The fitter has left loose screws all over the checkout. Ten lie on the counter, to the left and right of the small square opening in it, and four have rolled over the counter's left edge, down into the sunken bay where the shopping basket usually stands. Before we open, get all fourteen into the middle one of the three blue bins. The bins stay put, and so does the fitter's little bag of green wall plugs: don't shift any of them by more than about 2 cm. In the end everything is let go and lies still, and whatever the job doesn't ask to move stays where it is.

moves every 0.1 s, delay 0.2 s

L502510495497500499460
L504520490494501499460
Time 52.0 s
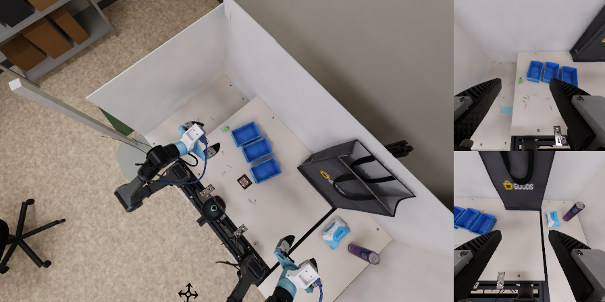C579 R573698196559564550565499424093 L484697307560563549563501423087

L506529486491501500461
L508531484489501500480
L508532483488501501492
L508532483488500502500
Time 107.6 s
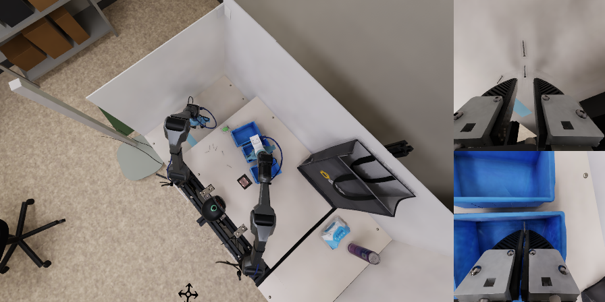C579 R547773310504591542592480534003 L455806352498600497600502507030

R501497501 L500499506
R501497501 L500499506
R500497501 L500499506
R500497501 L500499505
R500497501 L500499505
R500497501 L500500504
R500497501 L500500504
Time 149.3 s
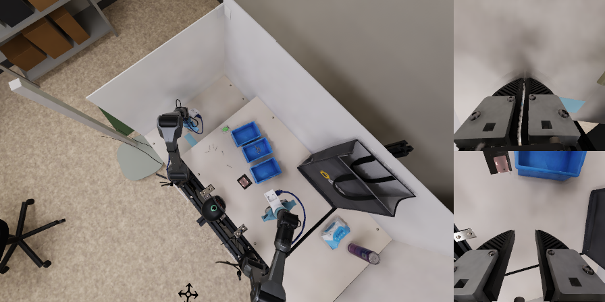C579 R561749231506599514588488546040 L441812351501600497580498440003

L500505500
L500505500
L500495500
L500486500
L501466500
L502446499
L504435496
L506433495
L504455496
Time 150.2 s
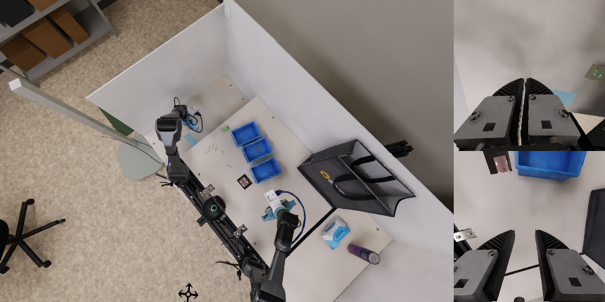C579 R561749231506599514588488546040 L441796352501600498580498440003

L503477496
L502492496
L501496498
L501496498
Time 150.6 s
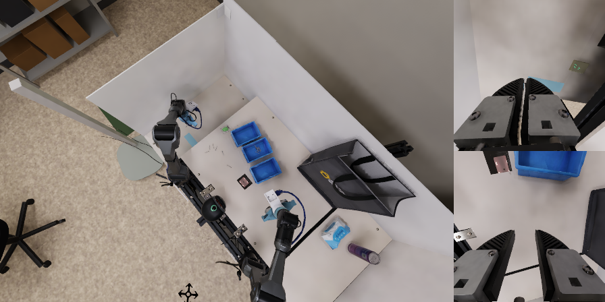C579 R561749231506599514588488546040 L442789351501600498580498441003

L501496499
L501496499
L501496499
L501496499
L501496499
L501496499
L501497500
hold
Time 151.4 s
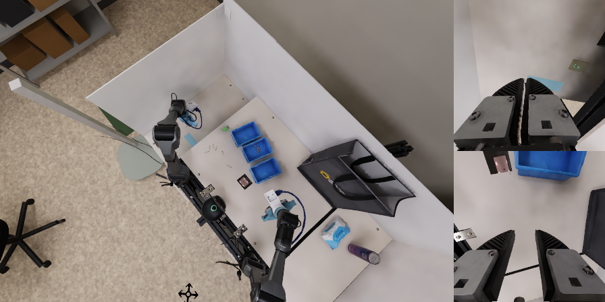C579 R561749231506599514588488546040 L442788351501600498580498440003

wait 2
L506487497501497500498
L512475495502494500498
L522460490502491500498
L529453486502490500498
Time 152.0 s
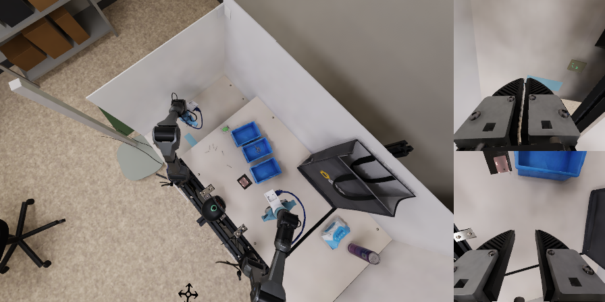C579 R561749231506599514588488546040 L445782351500600500583500444003

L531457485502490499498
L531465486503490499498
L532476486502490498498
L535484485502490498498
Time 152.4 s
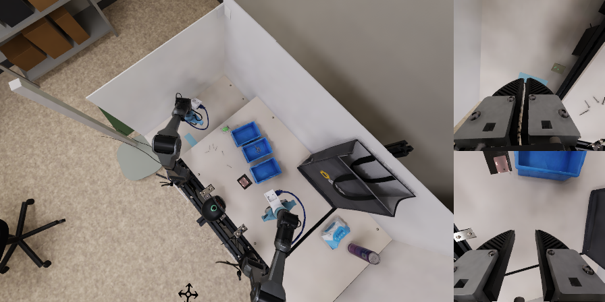C579 R561749231506599514588488546040 L455769346501600503588501452003

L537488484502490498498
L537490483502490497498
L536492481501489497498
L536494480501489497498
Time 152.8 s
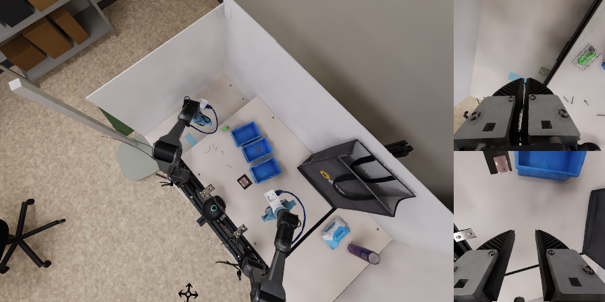C579 R561749231506599514588488546040 L466764343502600507592501461003

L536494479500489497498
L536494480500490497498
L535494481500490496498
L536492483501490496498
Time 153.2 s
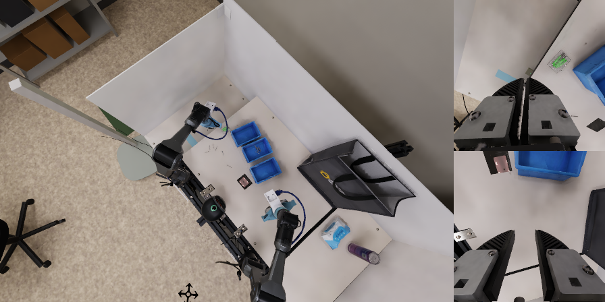C579 R561749231506599514588488546040 L479761336504600508596498471003

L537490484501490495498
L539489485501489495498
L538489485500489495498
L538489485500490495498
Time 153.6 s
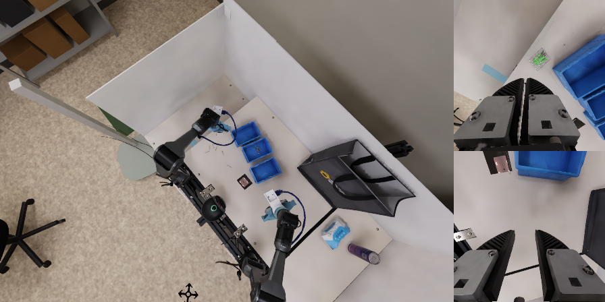C579 R561749231506599514588488546040 L493757329508599510598494483003

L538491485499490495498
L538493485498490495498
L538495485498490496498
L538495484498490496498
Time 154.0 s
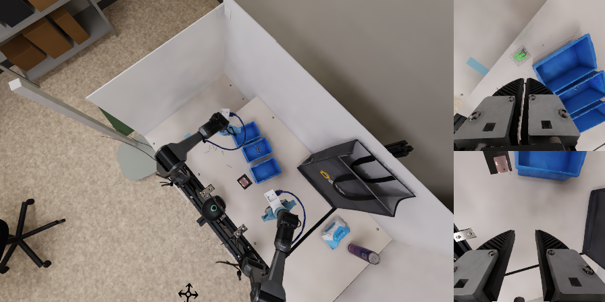C579 R561749231506599514588488546040 L504753325513599512599488492003

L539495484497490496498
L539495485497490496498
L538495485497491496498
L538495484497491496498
